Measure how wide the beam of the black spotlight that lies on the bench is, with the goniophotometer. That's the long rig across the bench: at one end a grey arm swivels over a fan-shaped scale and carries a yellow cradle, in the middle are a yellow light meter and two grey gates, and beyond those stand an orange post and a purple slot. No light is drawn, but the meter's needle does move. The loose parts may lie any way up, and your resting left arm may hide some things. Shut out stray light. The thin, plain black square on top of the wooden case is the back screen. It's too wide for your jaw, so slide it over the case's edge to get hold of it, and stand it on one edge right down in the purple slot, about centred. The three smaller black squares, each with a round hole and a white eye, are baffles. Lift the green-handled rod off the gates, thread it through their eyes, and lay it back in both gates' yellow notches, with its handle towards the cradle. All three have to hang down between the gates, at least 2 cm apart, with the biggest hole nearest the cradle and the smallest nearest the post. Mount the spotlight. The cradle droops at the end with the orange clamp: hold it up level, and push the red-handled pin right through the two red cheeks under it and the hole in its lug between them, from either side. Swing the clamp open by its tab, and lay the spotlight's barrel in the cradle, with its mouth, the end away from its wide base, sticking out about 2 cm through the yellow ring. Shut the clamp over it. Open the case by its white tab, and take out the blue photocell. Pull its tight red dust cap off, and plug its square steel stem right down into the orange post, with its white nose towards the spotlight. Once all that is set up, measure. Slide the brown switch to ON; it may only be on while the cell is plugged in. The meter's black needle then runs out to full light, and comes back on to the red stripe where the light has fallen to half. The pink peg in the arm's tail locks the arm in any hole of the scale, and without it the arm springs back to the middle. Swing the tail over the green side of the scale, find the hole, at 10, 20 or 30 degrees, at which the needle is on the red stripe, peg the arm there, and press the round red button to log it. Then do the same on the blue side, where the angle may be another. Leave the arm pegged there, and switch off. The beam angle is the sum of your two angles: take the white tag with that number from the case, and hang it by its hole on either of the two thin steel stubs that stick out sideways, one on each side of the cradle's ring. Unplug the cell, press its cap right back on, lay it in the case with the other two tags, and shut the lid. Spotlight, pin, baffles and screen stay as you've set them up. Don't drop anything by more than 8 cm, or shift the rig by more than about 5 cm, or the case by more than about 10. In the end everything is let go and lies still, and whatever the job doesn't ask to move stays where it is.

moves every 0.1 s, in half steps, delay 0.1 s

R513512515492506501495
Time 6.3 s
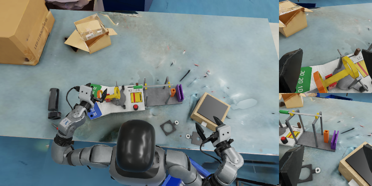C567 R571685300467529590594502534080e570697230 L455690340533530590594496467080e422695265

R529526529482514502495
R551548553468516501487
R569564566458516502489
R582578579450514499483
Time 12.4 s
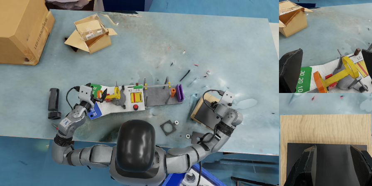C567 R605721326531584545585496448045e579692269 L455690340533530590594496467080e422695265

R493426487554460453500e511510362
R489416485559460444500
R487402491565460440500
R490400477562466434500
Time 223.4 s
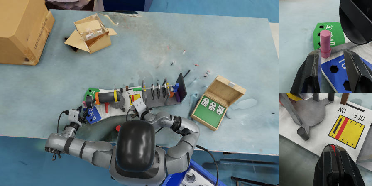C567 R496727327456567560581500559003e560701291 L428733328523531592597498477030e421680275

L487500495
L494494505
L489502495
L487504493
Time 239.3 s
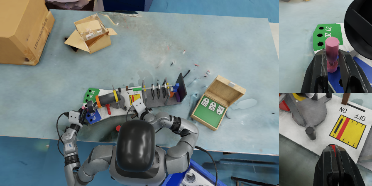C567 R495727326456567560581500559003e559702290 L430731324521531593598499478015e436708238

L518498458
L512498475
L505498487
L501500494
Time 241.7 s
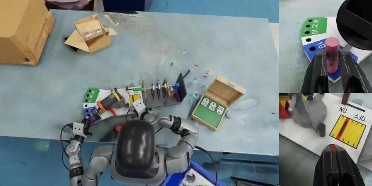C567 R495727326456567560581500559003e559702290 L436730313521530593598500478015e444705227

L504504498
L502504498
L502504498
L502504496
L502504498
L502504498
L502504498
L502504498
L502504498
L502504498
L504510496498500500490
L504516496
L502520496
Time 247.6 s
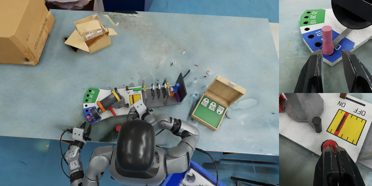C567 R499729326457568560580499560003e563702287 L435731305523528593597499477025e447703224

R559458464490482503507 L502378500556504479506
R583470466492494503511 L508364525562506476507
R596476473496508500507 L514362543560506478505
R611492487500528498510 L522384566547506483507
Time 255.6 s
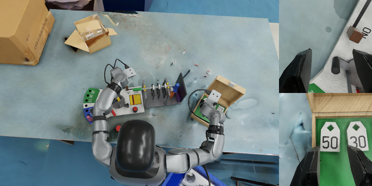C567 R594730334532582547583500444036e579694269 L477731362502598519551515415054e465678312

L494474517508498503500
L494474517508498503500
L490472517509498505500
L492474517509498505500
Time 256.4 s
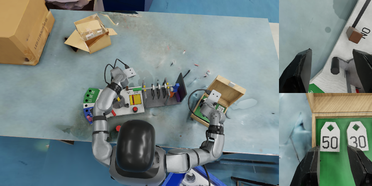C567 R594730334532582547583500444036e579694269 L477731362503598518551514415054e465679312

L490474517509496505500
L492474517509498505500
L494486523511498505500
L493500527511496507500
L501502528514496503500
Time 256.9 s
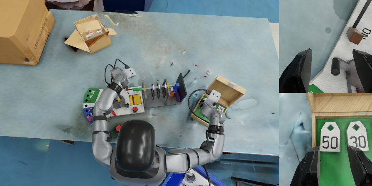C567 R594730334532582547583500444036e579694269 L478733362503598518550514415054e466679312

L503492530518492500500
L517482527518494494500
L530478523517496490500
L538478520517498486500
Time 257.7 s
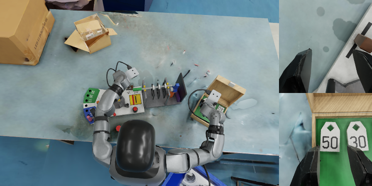C567 R594730334532582547583500444036e579694269 L485736366515595528558514420054e467683312

L538474518510500483500
L526474518509500489500
L515474515508500495500
L509474515508502499500
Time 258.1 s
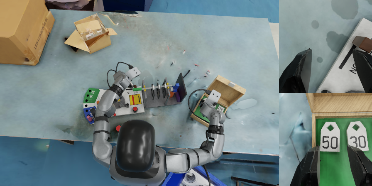C567 R594730334532582547583500444036e579694269 L489736366522593529559511420054e467683312

L507474513508502499500
L507476513508502499500
L505476514506500501500
L505476514506500501500
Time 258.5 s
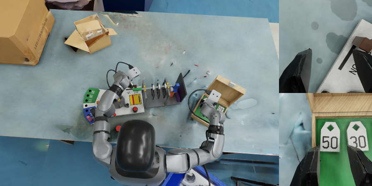C567 R594730334532582547583500444036e579694269 L489736366522593529559511420054e467684312

L504476516508500501500
L507474513508502501500
L507474513508502501500
L507474513508502501500
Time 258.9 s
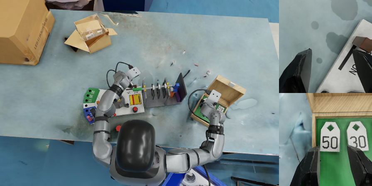C567 R594730334532582547583500444036e579694269 L489736366522593529560511420054e467684312

L507474513506502501500
L505474514506502501500
L505474514508502501500
L507474513508502501500
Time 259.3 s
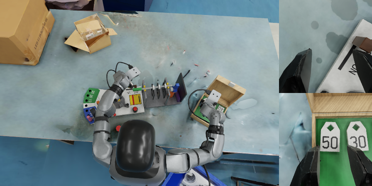C567 R594730334532582547583500444036e579694269 L489736366523593529560510421054e467684312

L507474513508502501500
L505476514506502501500
L505476514506502501500
R500510504500506500500 L497460512508502501500
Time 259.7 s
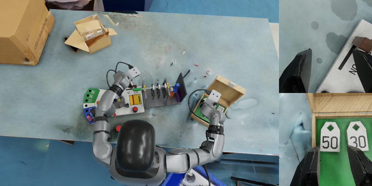C567 R594730334532582547583500444036e579694270 L489736366523593528560510420054e466683312

R501520510500512498500 L491444509508504501500
R503518510500512498500 L488420505506506495500
R502512504498506498500e485522511 L481406508505504491500
R502504500e489518507 L473400491514498479500
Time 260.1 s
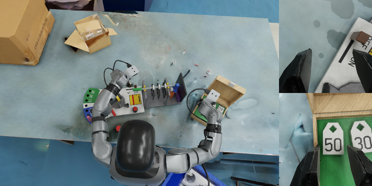C567 R594733336535582545580500440036e577696271 L487728366527592528558507419054e458681311

L465400471521490470500
R506496499 L472392436530484453500
L501384409533490441500
L491376410535488444496
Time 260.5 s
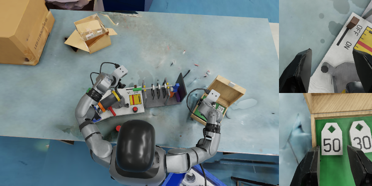C567 R594733336535582545580499440036e576698272 L477719354543582538568499426054e440683302

Re490514505 L488378419536490452500
Re490516505 L474398436530496473500e436488420
L464422443523504490500e440458419
R504498498 L471446445514524503500
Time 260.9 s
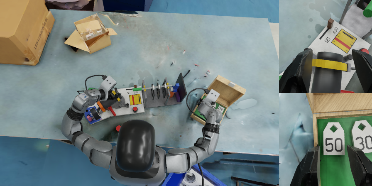C567 R594733336535582545580500440036e575699273 L471705340553569550571497429053e427687287

L482466439507544505500
L480472456507548509500
L485474465507550507500
R496502500 L492476481508540503500
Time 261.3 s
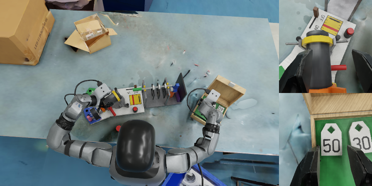C567 R594733336535582545580500439036e575699273 L469704328563572530547495412053e421679277

L491482491508530501500
L492480505508514499500
L491482513508502501500
L491486513506496501500
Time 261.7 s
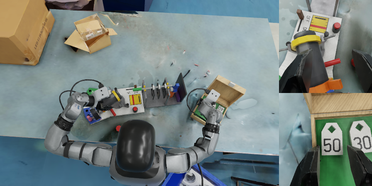C567 R594733336535582545580500440036e575699273 L469703325567571521534496406053e421677275

L491488513506496501500
L491488515506496499500
L491486515506496499500
L491486515506494499500
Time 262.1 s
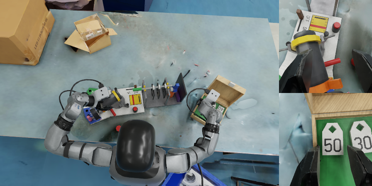C567 R594733336535582545580500440036e575699273 L469703325567571521533496406053e421677275

L491488515506494501500
L491488515506494501500
L491486515506494501500
L491488513506496499500
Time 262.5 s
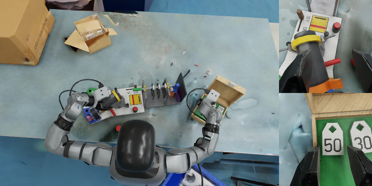C567 R594733336535582545580500440036e575699273 L469703325567572521534496406053e421677275

L493488513506496499500
L493486513506496499500
L493484515508496499500
L493484515508496499500
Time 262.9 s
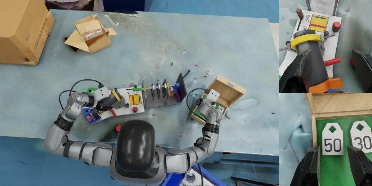C567 R594733336535582545580500440036e575699273 L469704325567572520534496406053e421677275

L493484515508494499500
R504508504 L493486515508496499500
R509516507 L493486515506496499500
R511518509 L493486515506496499500
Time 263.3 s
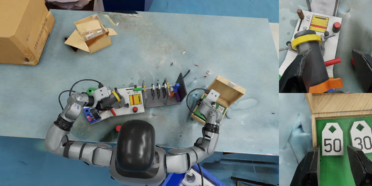C567 R595734336535582545580499440036e575699273 L469703325567571521534496406053e421677275

R509516511 L493488513506496501500
R507514507 L491488513506494501500
R505516506 L491488513506494501500
R500510504 L491486515506494499500
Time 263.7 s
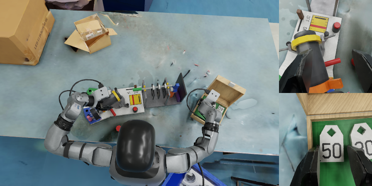C567 R596736337536582545580499439036e575699274 L469704325567571521534496406053e421677275

R500510500 L493486515506494499500
R498510496 L493486515506496499500
R498510496 L493488513506496501500
R498510496498500500464 L493488513506496501500
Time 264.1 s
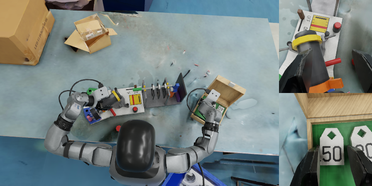C567 R597736338536581546580499439036e575699274 L469703325567571521534496406053e421677275

R498510496498500500464 L493488513506496499500
R498510496498500500470 L493488513506496499500
R498510496498500500470 L493486513506496499500
R498510496496500502470 L493484515506496499500
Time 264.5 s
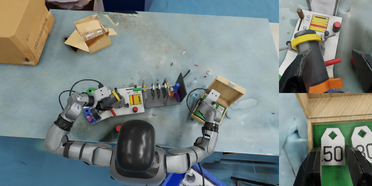C567 R597736338536581546580499439031e575699274 L469704325567572521534496406053e421677275

R500510496 L493486515506496499500
R497510494 L493486513506496499500
R497510494 L491488513506494499500
R497510494 L491486513506494499500
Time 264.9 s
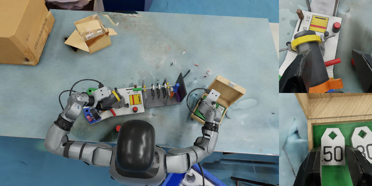C567 R597736338536581546579499439031e575699274 L469704325567572521534496406053e421677275

R497510494 L493484515508496501500
R497510494 L493486515506496501500
R497510494 L493486515506496499500
R497510494 L493490513504494500500
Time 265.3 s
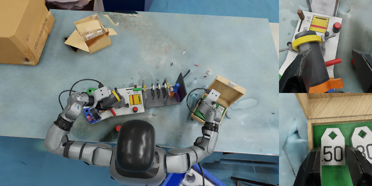C567 R597736338536581546579499439031e575699274 L469703325567572521533496406053e421677275

R497508494 L493488513506494499500
R497508494 L493488513506494499500
R499508494 L493486513506496499500
R499508494 L493486515506496499500
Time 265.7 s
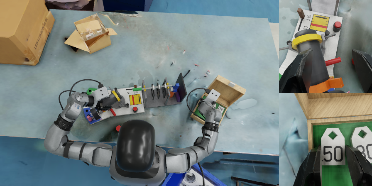C567 R597736338536581546579499439031e575699274 L468704325566572521534496406053e421677275

R499508494 L493486515506496499500
R499508494 L493488513506496499500
R499508494 L493486513506496499500
R499508494 L493486513506496499500
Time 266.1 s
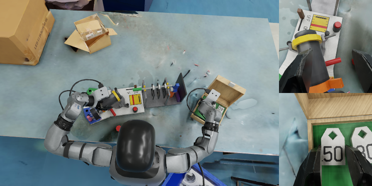C567 R597736338536581546579499439031e575699274 L469704325566572521534496406053e421677275

R499508494 L495484515506496499500
R499508494 L493484515506496499500
R499508494 L493486513506496499500
R499508494 L491488513506494499500
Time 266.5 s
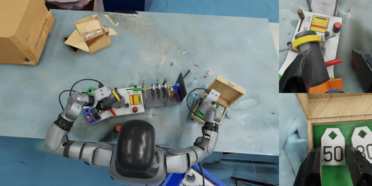C567 R597736338536581546579499439031e575699274 L469703325567572521534496406053e421677275

R499508494 L491486515506494499500
R499508494 L493484515508496499500
R499508494 L493486513506496499500
R499508494 L493488513506496499500
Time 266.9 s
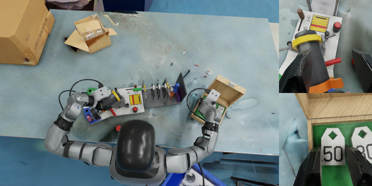C567 R597736338536581546579499439031e575699274 L469704325567572521534496406053e421677275

R499508494 L493484515506496499500
R499508494 L493486515506496499500
R499508494 L493486515506494499500
R499508494 L493488513506494499500
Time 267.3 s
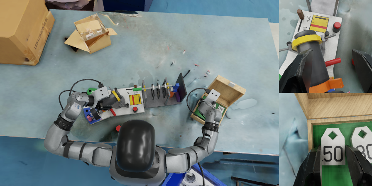C567 R597736338536581546579499439031e575699274 L469703325567572521533496406053e421677275

R499508494 L493488513506494499500
R499508494 L493486513506496499500
R499508494 L493486515506496499500
R499508494 L493486513506496499500
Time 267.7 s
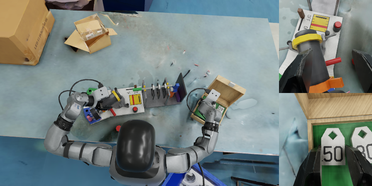C567 R597736338536581546579499439031e575699274 L468704325566572521534496406053e421677275

R499508494 L495486513506496499500
R499508494 L493486513506496499500
R499508494 L493486515506496499500
R499508494 L493486513506496499500
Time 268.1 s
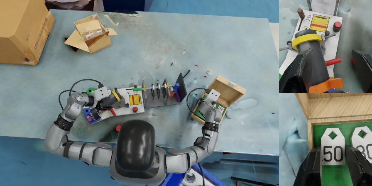C567 R597736338536581546579499439031e575699274 L469704325566572521534496406053e421677275

R499508494 L493486513506496499500
R499508494 L493486513506496499500
R499508494 L493484515508496499500
R499508494 L493484515508496499500
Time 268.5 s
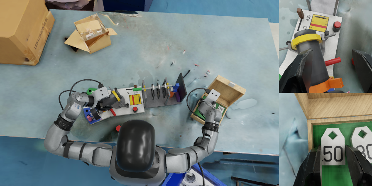C567 R597736338536581546579499439031e575699274 L469704325567572521534496406053e421677275

R500492496498500500490 L493484515506496499500
R500478498 L493486513506496499500
R493458493500498500490 L493488513506494499500
R487440489506496499490 L493488513506494501500
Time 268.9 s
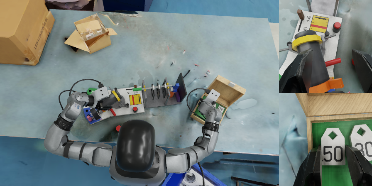C567 R596736336535583543580497440031e575699273 L468704325567572521534496406053e421677275

R479436490512480497490 L493484515508496501500
R471444491513462493490 L493484515506496499500
R461450490517442488490 L493488513504496500500
R451452491521430488490 L493488513506496499500
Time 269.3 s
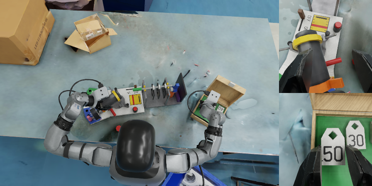C567 R591729332528580552590497456031e578696267 L469703325566572521534497406053e421677275

R451448489525424486490 L493488513506496499500
R447446491527422485490 L493486513506494499500
R445442495531422485490 L495484515508496499500
R444438499535422485490 L495484515506496499500
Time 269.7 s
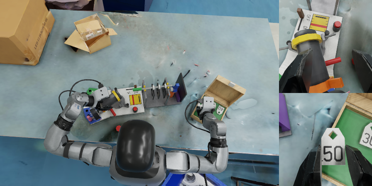C567 R582725326504574567600495500031e581691254 L468704325566572521534496406053e421677275

R440438498535422487490 L493484515506496499500
R436434498537422486490 L493488513506496499500
R431436495539420486490 L493488513506494499500
R429438493541420486490 L493486515506494499500
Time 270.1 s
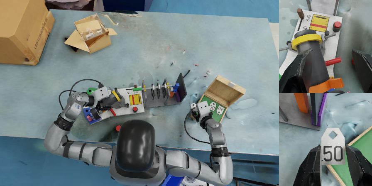C567 R570719323474563573589488543032e581687245 L468704325566572521534496406053e421677275

R422444487539422486490 L495484515506496499500
R420450486539424486490 L493486513506496499500
R410458482539426486490 L493488511506496499500
R404464481541426486490 L493486513506496499500
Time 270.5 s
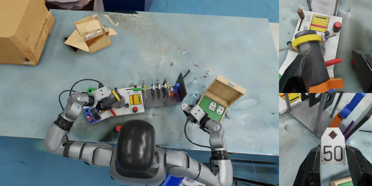C567 R556711320444551566560470574032e581688244 L468704325566572521534496406053e421677275

R390468482543428484490 L495482515508496499500
R382472483546432482490 L493484515506496499500
R370482486548438473490 L493488513506496499500
R365486491553444469490 L493488513506496499500
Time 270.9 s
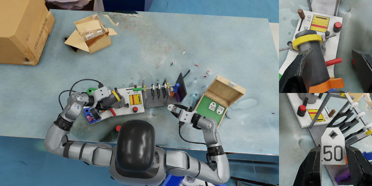C567 R536706318425542551524445580032e581691251 L469704325566572521534497406053e421677275

R365500495553450461490 L493486513506496499500
R371508500554456459490 L493484515506496499500
R386518505552460453490 L493484515506496499500
R396522506550460451490 L493486515506494499500
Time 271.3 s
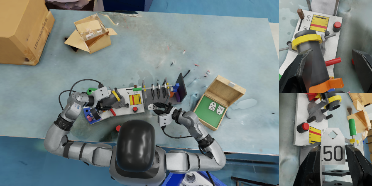C567 R513705319422545544486419558031e579693265 L469704325567572521533496406053e421677275

R412530506545460449490 L493488513506494499500
R422534507543458450490 L493486513506494499500
R434532508544454452490e451504581 L493484515506496499500
R441532510544450452490e449496575 L493484515506496499500
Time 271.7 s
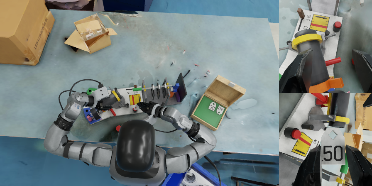C567 R498709321425555537451417525031e572694282 L469703325566572521534496406053e421677275

R451528511542446456490 L493488513506496499500
R455522510540444458490 L493488513506494499500
R467522507533448465490 L493486513506496499500
R472518505529454471490 L493484513506496499500
